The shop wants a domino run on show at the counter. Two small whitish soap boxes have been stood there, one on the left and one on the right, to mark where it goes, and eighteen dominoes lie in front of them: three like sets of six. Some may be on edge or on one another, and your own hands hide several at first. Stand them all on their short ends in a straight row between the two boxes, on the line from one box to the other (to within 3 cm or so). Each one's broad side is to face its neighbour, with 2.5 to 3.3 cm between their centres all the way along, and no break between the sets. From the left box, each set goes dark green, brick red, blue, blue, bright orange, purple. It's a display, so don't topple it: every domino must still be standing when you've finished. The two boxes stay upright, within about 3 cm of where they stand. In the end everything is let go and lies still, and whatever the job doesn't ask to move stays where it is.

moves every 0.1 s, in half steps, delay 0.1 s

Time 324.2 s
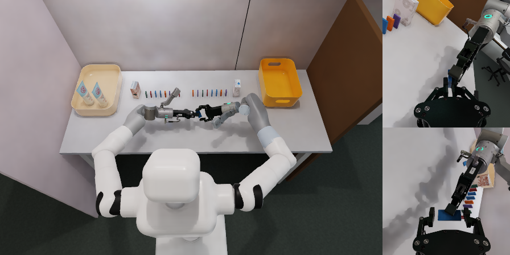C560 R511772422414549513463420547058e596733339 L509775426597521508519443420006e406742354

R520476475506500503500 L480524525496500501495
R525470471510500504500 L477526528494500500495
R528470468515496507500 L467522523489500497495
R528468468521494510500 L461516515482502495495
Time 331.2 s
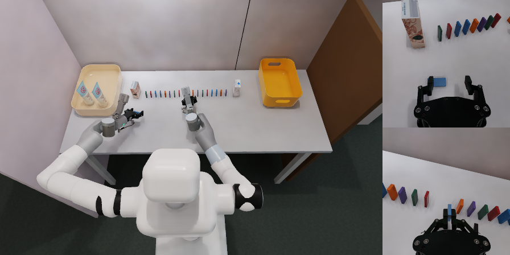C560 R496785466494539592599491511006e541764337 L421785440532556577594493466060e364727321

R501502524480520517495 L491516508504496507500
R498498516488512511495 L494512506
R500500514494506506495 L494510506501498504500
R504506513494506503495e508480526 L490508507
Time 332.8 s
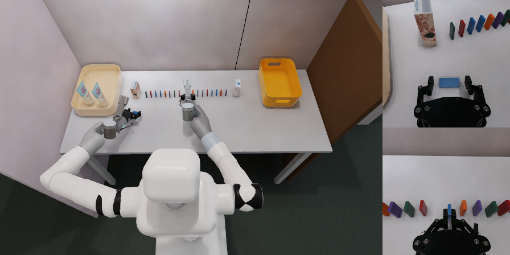C560 R496787472500550587600501500006e540754349 L417789443526554580595500469060e365729322

Re524486516
Re543470531
R511492506e549458537
R513490507e544450538
R511488509e529458530
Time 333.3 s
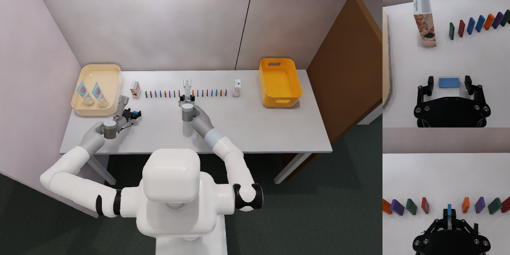C560 R495789471499551586600502500006e546748354 L417789443526554580595500469060e365729322

R510486510
R506490506
R503498503
R504500502
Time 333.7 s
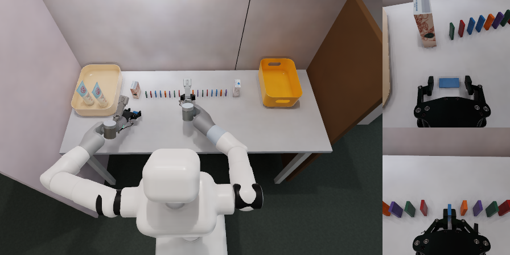C560 R496787472500550587600501500006e548745356 L417789443526554580595500469060e365729322

hold
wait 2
R503506509 L500512503
R502514514 L501524504
R500514514 L503534503
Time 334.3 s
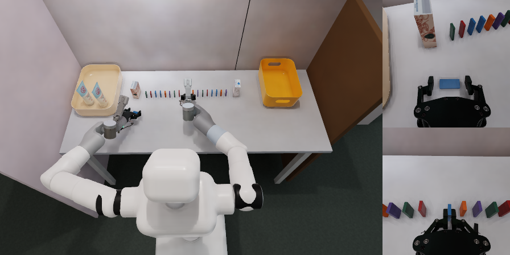C560 R497789474500550587600501500006e547745357 L417792444526554580595500469060e366730323

R498512513 L503534503
R498508510 L501524501
R498506507 L500516500
R498502504500500500514 L500510500500500503460
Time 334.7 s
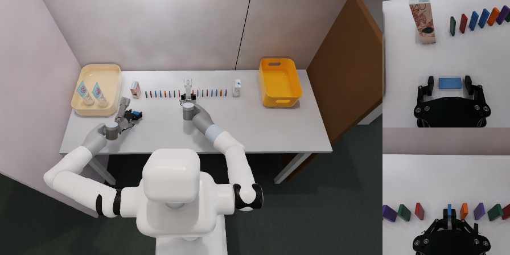C560 R496791476500550587600501500006e545744357 L417795445526554580595500469060e367732324

R499502501499500499513 L501506499499500501460
R500502500499500499510 L500504497500500500460
L500504497500500500460
R499494490 L500492497500500500460
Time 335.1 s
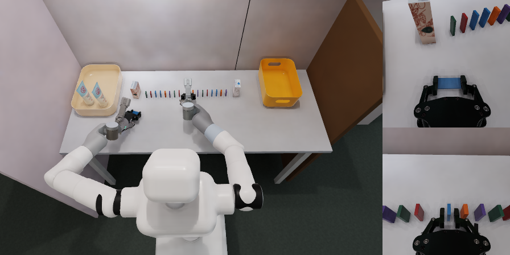C560 R496791476500550587600501500018e545744357 L417795445526554580595501469043e367731324

R499486479 L500478497500500500460
R499478465e545504495 L511458495507510502490
R501472455499498501500e554504493 L521444493514520506490
R497468453497490503508 L537452490518526507490
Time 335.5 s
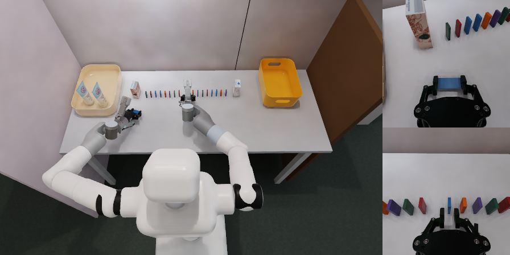C560 R496787469500550586600501500018e552745356 L420788444531551580592504462043e366730323

R494472450494486506508 L550462486521530508490
R497474450493482510506 L556474480521532508490
R493474452491476511500 L554478481521530508490
R495474452488472511500 L556482480520530506490
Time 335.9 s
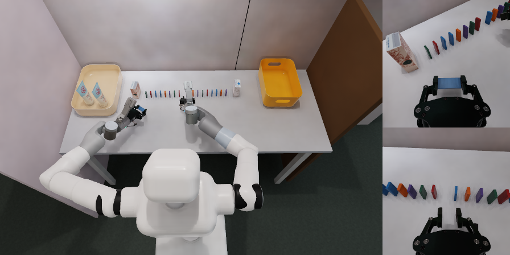C560 R493782458484555582599507515026e564745353 L431781441547540579581518444043e365729322

R494472453486468514500 L560482482520532506490
R495472455486468514500 L561484483521532508490
R497470456488470514500 L560486484521530508490
R491470456488468514500 L561488483521530508490
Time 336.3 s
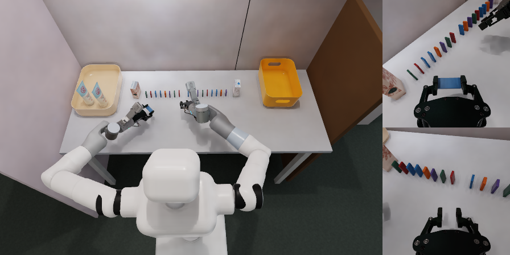C560 R489778447459561568591520537026e575742350 L444777438563531571564532430043e366730324

R491472456487468512500 L561486483521532508490
R491472462487470512500 L561486483520532509490
R489474469488468514500 L560486484521530508490e518518522
R493480479488468514500 L551488487521530508490e521520522
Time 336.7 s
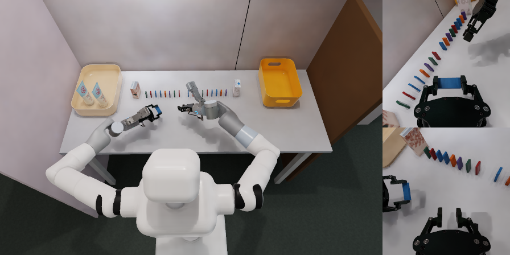C560 R485773436436561547575535556026e581737350 L457774434577525559543548424043e369731329

R499488487486470511500 L538494491520530506490
R497492489486470511500 L528494495521530508490
R493490490487470512500 L523494498521530508490
R489494488486468511500 L520496498521530508490
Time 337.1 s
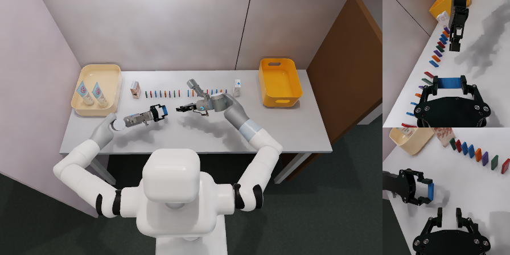C560 R483771432422557523555548568026e581732353 L465772431588521543522562424043e374734334

R488494490487468510500 L520498498521530508490
R483494494490474510500 L520496498521530508490
R480496497491478508500 L521494499521530508490
R487500498496488504500 L513496502513518505490
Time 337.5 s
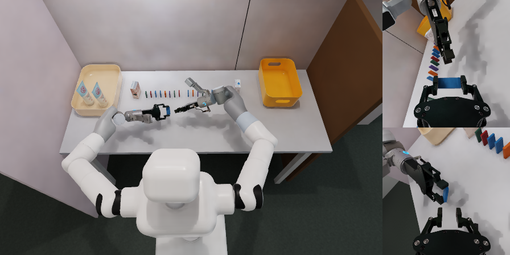C560 R480770428414552500536559573026e574727359 L469771430595521524501574433043e380734341

R489500505499494501500 L510496502508510503490
R486500502499494501500 L510498496510512504490
R483502502499494501500 L514496498510514504490
R490500501 L508498500504508502490
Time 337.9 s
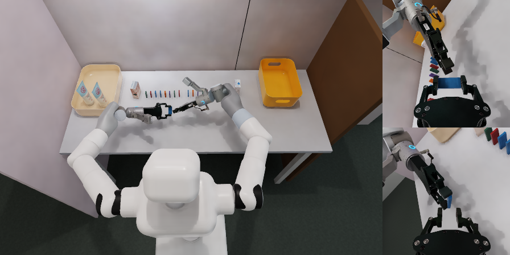C560 R477770429414550496531560573026e569725361 L471770429596522517493578438043e384734345

R490504504 L508498500
R487504504 L511498497500502500490
R486504502 L514496495
R493502501 L509498497e503510497
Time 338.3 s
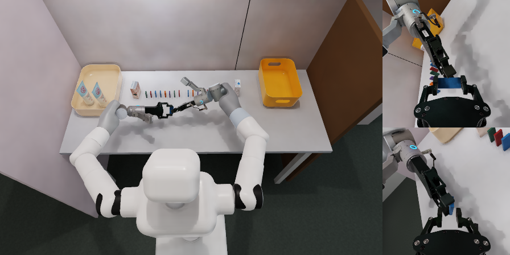C560 R475771429414550495531561573026e567725362 L473770429596522516492579439043e386734347

Le502510496
hold
hold
hold
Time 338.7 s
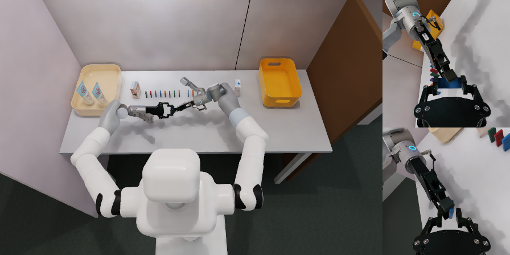C560 R475771429414550495531560573026e566725362 L474770429596522515492579439043e386735346

R499502501
R499502501499500499500
R499504501499502499474
R500504503499502499474
R500500500497500500486
R500498500500500500495
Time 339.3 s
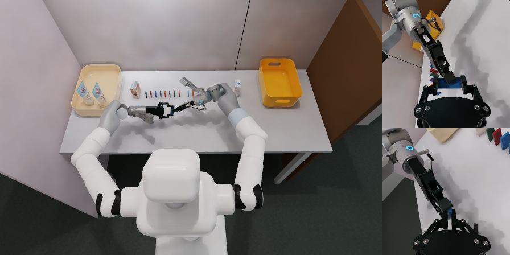C560 R475772430414551496532561573006e566725362 L474770429596522515492579439043e386735346

R500498500500500500495 L499500499500500500517
R500498500500500500495 L499500499500500500517
R505506509 L496494493500500500514
R511512517 L492490486
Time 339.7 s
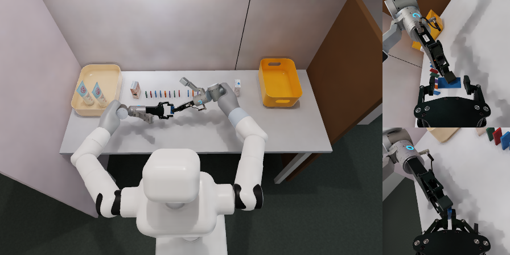C560 R475772430414551495532561573006e565725363 L474770429596522515492578438058e385735345

R514518526501506499495 L490488487497492497500
R513520531504510496495 L490486490492484494500
R515518533507516493495 L489490486485476493500
R513514534509522492495 L486490488480470491500
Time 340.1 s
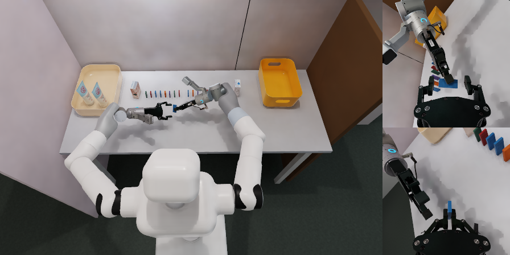C560 R478777437416555504540556572006e565726362 L471767428594520526503574433058e379735340

R513510531512526492495 L486492488479470490500
R513512531513530490495 L486492494480472488500
R512512530513532490495 L487496498482472490500e477506461
R511512529513532490495 L487498504480470491500e480508464
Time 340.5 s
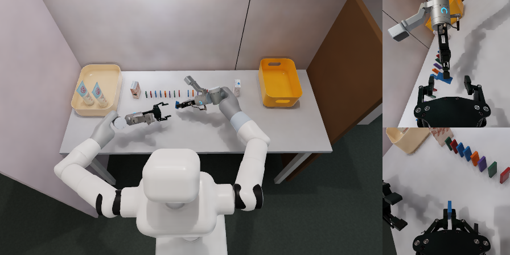C560 R482780446427561531563543565006e570732358 L468766429586519547527561426058e372734331

R509510530514532489495 L490498504479470490500
R509510530514532489495 L490500504480470488500
R506510530513532490495 L490500504482470490500
R506510530513532490495 L490502504480470491500
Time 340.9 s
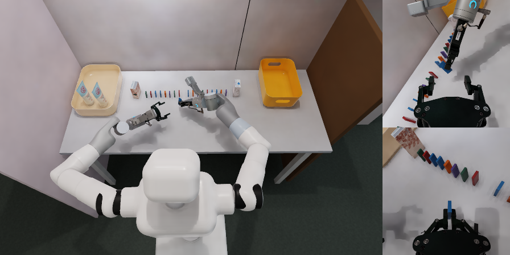C560 R486783454445563555582528550006e570738356 L465767431574522564550547427058e369735326

R501510530514532489495 L493498507479470490500
R501510530514532489495 L493498507480470488500
R498510527514530489495 L494498506482470490500
R499510525514532489495 L496502507480470491500
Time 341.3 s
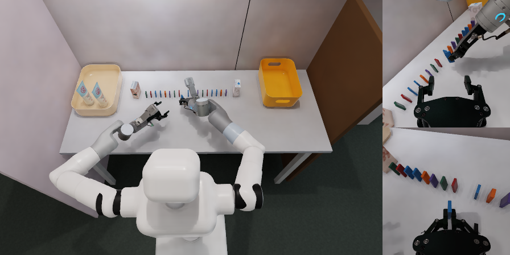C560 R487784460464560571593516534006e564742355 L462768434560527575567533434058e369736325

R499510523513532490495 L498498507482470490500
R498512518513532490495 L500498508480470488500
R498512518512528489495 L500500508480472488500
R494514514510524490495 L501498510483472488500
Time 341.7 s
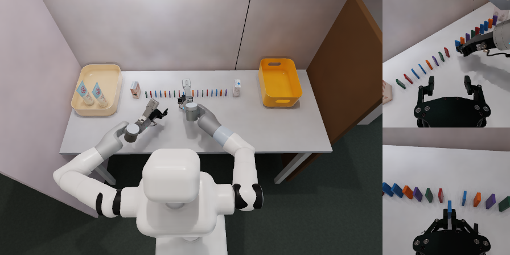C560 R489786465487554583599506511006e554746355 L459769436543535583584519449058e372739328

R497512517509520492495 L500498508482470490500
R495514515504514493495 L501498507482472490500
R497508511503506497495 L506494506490484493500
R497504511 L504496507492486494500
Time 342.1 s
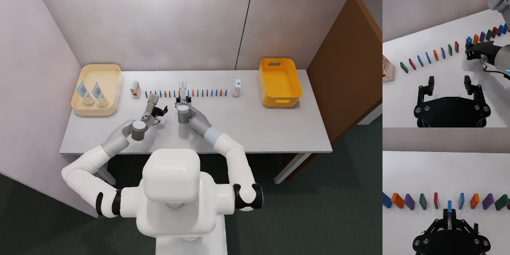C560 R489788468499550586600501501006e546746356 L458769438529543585593508464058e377743332

R501508513500502500495 L497500508489482494500
R501506513 L500498508490482493500
R497502508e494486508 L500498506494490494500e517518506
R500502508e496484510 L501500504496494496500
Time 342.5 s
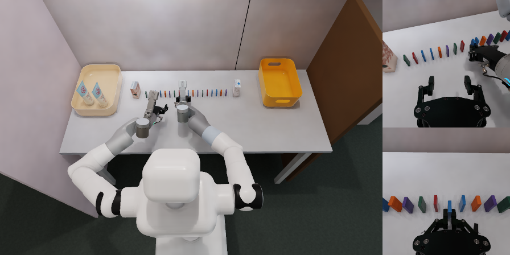C560 R489789471499551586600501500006e543744357 L457769440521548585597502475058e381746334

R502502514 L496504507494492497500
R501504513 L498502507494494497500
R498504504 L500498506
R499500501 L500496503
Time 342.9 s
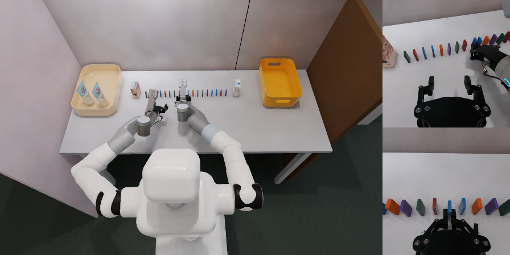C560 R489790472500550586600501500006e542743358 L457770441519550584598500478058e383747335

hold
hold
R500508506
R500516511
R500516511
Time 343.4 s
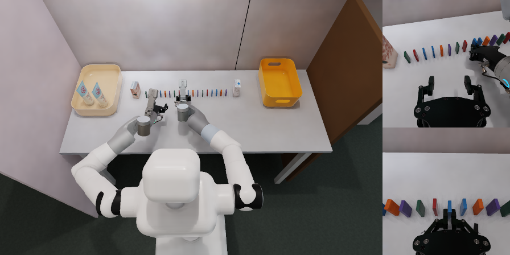C560 R489792474499550586600501500006e541743358 L457770441519550584598500478058e383747335

R500512511
R500508508
R500506506
R500504503501500499514
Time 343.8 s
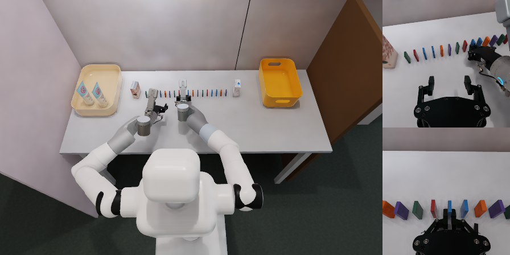C560 R489794475500550586600501500006e538742358 L457770441519550584598500478058e383747335

R499502501501500499514
R500502500500500500510
hold
R500494489
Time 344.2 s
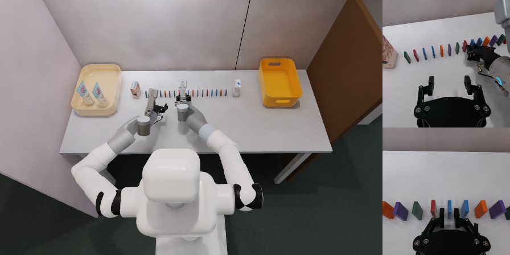C560 R489794475500550587600501500019e539742358 L457770441519550584598500478058e383747335

R499486479
R504476460e554504501
R508466448e567506497
R521460450501498499540
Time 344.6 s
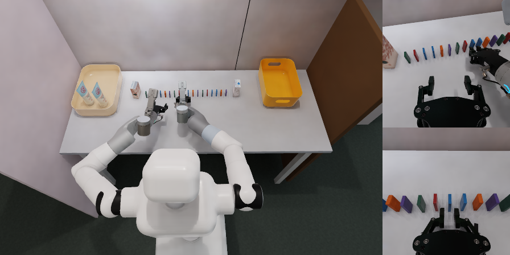C560 R490788468500550587600500499019e547743357 L457770441519550584598500478058e383747335

R531468448500498500540
R545470452500498500529
R548472454499496501510
R552472459
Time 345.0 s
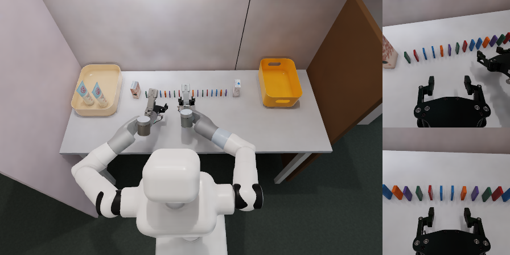C560 R496782458498550587600500502059e561745354 L457770441519550584598500478058e383747335

R556472460500496500500
R556474460500494500500
R559476463500494500500
R549478470500492500500
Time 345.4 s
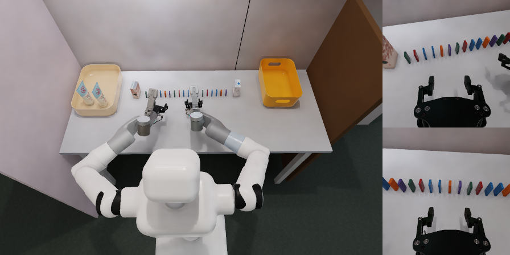C560 R506776449494550586600500507059e575744349 L457770441519550584598500478058e383747335

R542482477500492500500
R532486484500492500500
R526490486500492500500
R524490488500492500500
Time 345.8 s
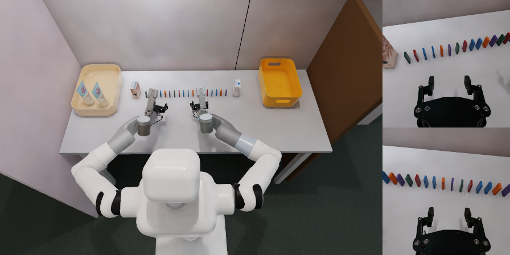C560 R512773445487550586599500514059e586741344 L457770441519550584598500478058e383747335

R526490489500494500500
R526490489500496500500
R523490489500496500500
R514494495
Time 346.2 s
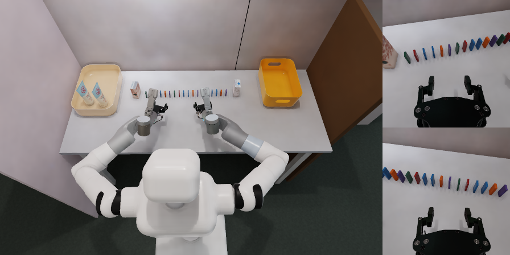C560 R516772443484550585598500518059e591739341 L457770441519550584598500478058e383747335

R514494495
R512494492499498501500
R516492493
R511494497
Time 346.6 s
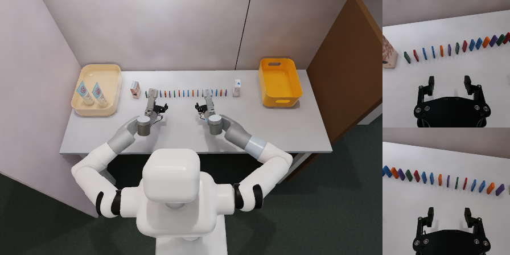C560 R518771441483550585598500519059e593738339 L457770441519550584598500478058e383747335

R510494496
R511494495
R514494495
R509496497
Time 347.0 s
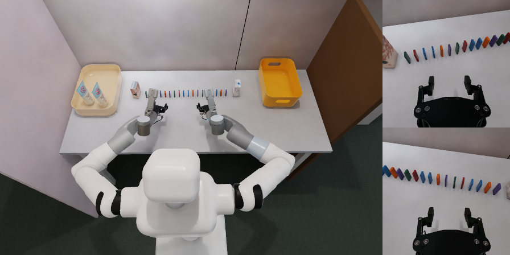C560 R520770440483550585598500519059e595737338 L457770441519550584598500478058e383747335

hold
hold
hold
hold
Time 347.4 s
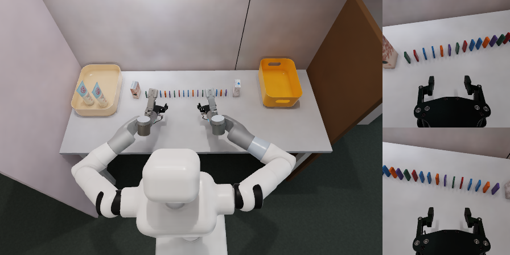C560 R520770440483550585598500519059e595737338 L457770441519550584598500478058e383747335

hold
hold
hold
hold
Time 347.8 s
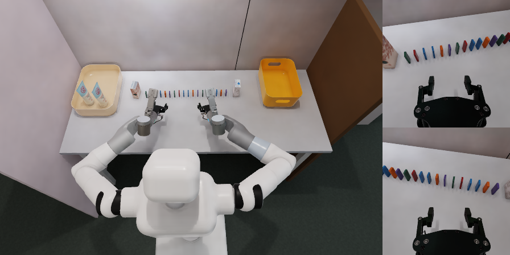C560 R520770440483550585598500519059e595737338 L457770441519550584598500478058e383747335

hold
hold
hold
hold
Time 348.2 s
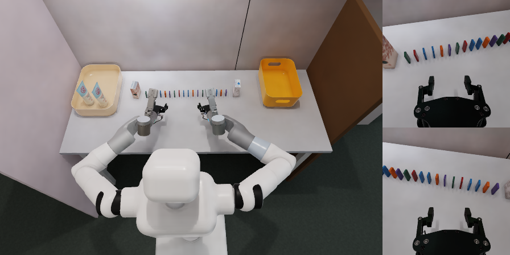C560 R520770440483550585598500519059e595737338 L457770441519550584598500478058e383747335

hold
hold
hold
hold
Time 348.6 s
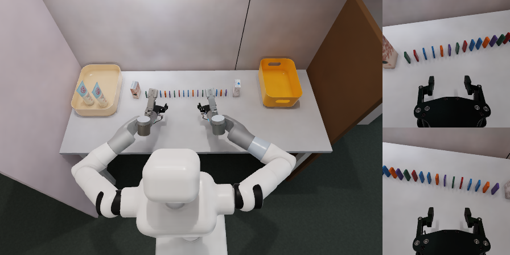C560 R520770440483550585598500519059e595737338 L457770441519550584598500478058e383747335

done
